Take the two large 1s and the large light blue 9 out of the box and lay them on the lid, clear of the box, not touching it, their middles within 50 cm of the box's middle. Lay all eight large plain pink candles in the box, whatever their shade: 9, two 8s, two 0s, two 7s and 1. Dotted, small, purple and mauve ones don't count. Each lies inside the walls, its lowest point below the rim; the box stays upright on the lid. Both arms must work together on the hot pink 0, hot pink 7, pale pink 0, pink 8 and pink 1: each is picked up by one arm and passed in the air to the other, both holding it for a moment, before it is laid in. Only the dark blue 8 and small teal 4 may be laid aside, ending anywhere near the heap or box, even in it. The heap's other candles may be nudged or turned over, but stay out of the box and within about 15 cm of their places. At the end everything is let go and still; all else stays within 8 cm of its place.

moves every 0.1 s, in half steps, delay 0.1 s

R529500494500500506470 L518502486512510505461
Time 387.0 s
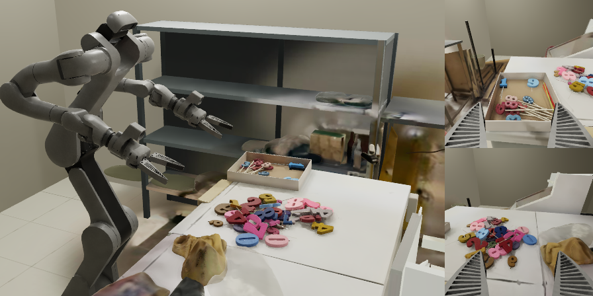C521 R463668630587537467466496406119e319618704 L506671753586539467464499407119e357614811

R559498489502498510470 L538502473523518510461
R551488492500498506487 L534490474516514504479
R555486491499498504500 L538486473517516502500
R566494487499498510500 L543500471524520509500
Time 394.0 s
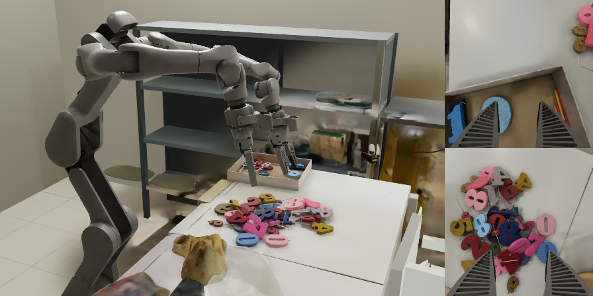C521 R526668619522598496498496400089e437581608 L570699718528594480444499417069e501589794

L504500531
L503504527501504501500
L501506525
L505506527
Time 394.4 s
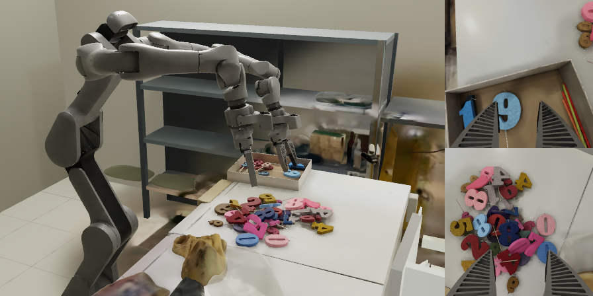C521 R526668619522598496498496400089e437581608 L571699723527594479442499419069e500588797

L505504524501502499500
L501504520
L499506518
L501508517e500488503
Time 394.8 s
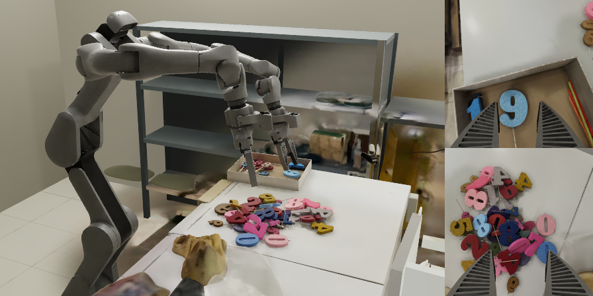C521 R526668619522598496498496400089e437581608 L572699726528594479441499419069e499587799

L501508517503502500500e500488500
L509492508
L506496505
L503500506
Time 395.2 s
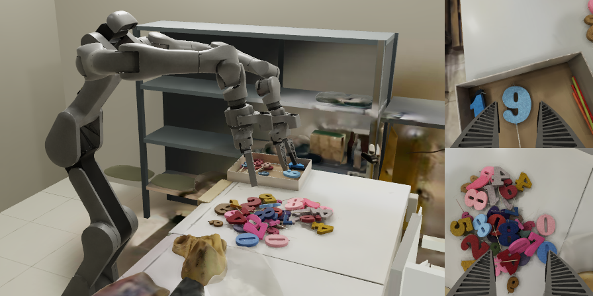C521 R526668619522598496498496400089e437581608 L571700728527594479440499420069e499586800

L504500504
L503500503
L503500503
L503500503
L503500503
L503500503
L502502504
L503502503
L501502501
hold
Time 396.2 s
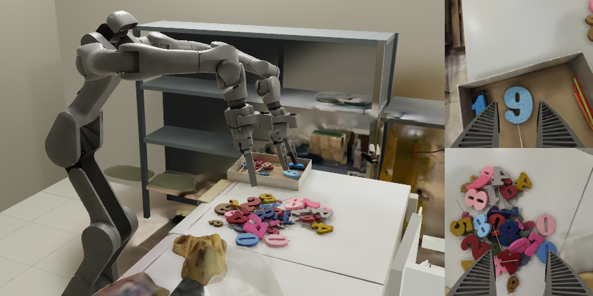C521 R526668619522598496498496400089e437581608 L572700729528594480440500420069e499586800

hold
L500504500500496500500
L501510499500492500500
L500512494499490501500
L497512494499492501500
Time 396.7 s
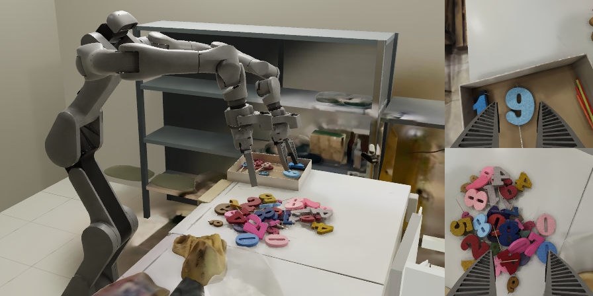C521 R526668619522598496498496400089e437581608 L573701729529594481443501418069e499586800

L498512496
L498512496
L498514496
L500510497
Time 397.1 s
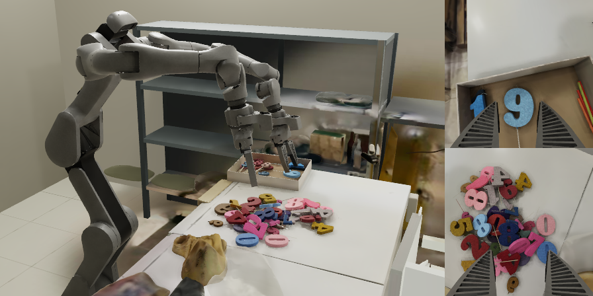C521 R526668619522598496498496400089e437581608 L573702728529594481445500416069e500587799

L500512500
L500514500
L500516500
L499512499
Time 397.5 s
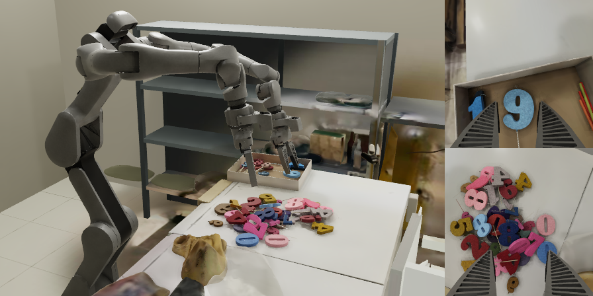C521 R526668619522598496498496400089e437581608 L573704728529594481445500416069e500588798

L500512500
L501514499
L501516499
L499512499
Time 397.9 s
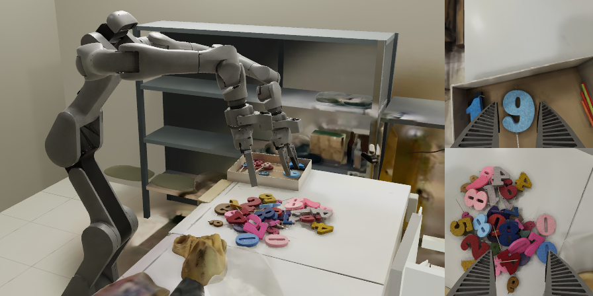C521 R526668619522598496498496400089e437581608 L574705727529594481445500416069e500589797

L497508500500500500495
L499506501500500500495
L499506501500500500492
L497506503501500501492
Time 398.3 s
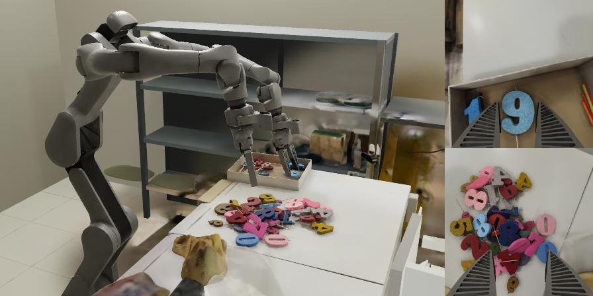C521 R526668619522598496498496400089e437581608 L574706727529594481445500416063e500589797

L497506503501498501492
L497504503500500500492
L494504500499500501492
L496504499499500501492
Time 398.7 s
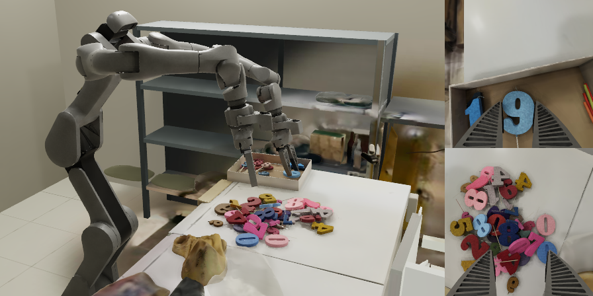C521 R526668619522598496498496400089e437581608 L574706727529594481445500416053e500589797

L497504500500500500495
L499504501500500500495
L499504501500500500506
L499504501
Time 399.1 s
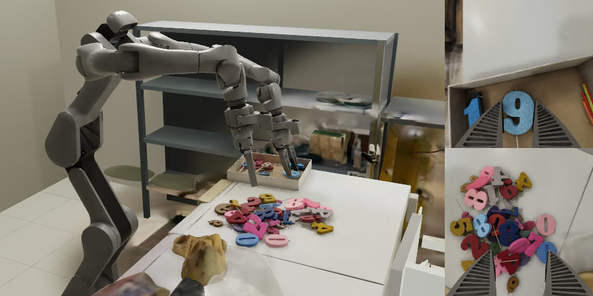C521 R526668619522598496498496400089e437581608 L574706727529594481445500416053e500589797

L499504501
L499504501
L499504501
L499504501
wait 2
L499490501
L499478501
L497452500
L499434499
L501424499
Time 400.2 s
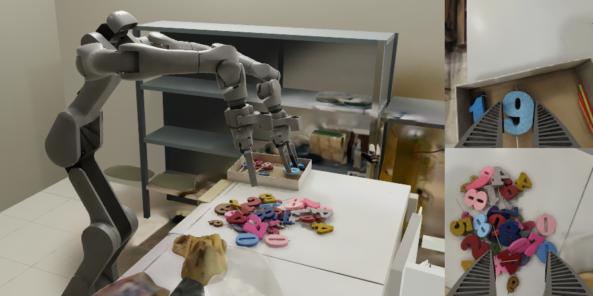C521 R526668619522598496498496400089e437581608 L574701727529594481445500416053e500587798

L500422500
L500450500
L500480500
L496498499
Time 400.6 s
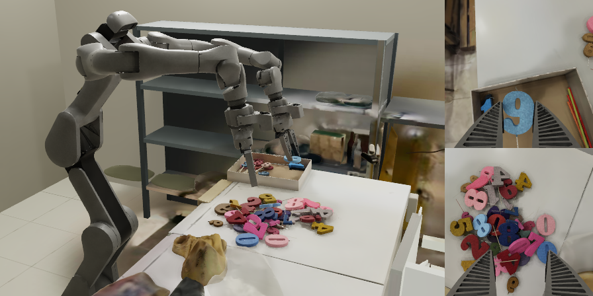C521 R526668619522598496498496400089e437581608 L574690728530594481445501416053e499582800

L496498499
hold
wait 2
L475500480
L453502460501504501500
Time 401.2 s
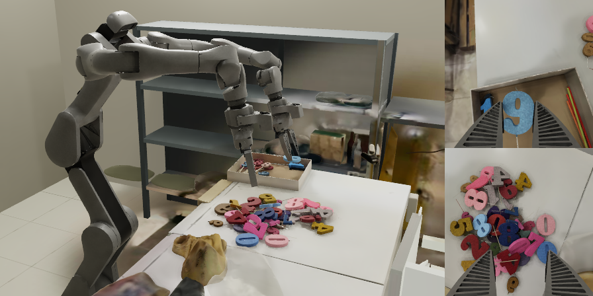C521 R526668619522598496498496400089e437581608 L573689727529594481445500416053e499582800

L446504453
L443508453500504500500
L441508452501506499500
L443508453
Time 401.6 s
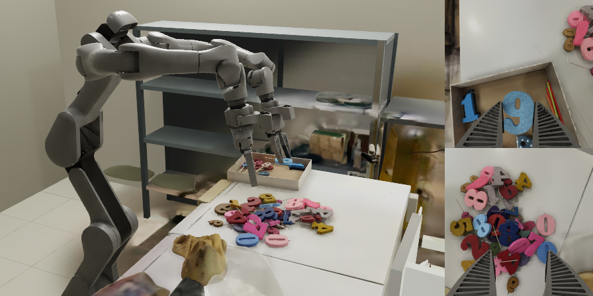C521 R526668619522598496498496400089e437581608 L563689718529594481443501418053e500583799

L441508452500504500500
L440510450500506500500e508488480
L441510452e509480476
L454490444500504497500
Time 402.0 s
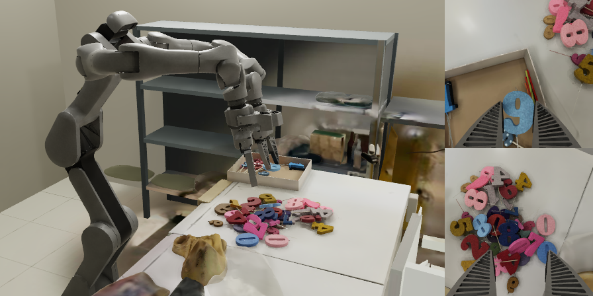C521 R526668619522598496498496400089e437581608 L550692710528594482440502420053e500584797

L451494444500504497500
L444504449500506500500
L443510450500506500500e510488463
L440514450501504501500e511478456
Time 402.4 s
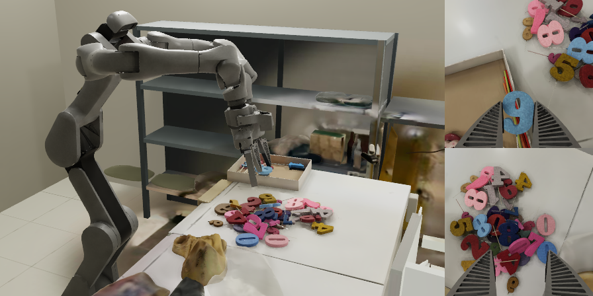C521 R526668619522598496498496400089e437581608 L540692701528594482438503422053e502582792

L449496443500504497500
L451500444500506497500
L444504446500506497500
L447506449e504466439
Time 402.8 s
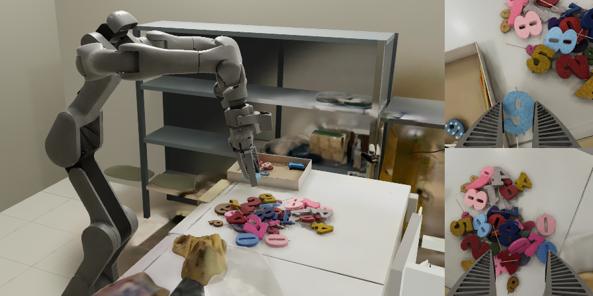C521 R526668619522598496498496400089e437581608 L529694691527594482435504424053e504579783

L449504446500504497500
L452504445499506499500
L453510457
L466520469500504500500e495484449
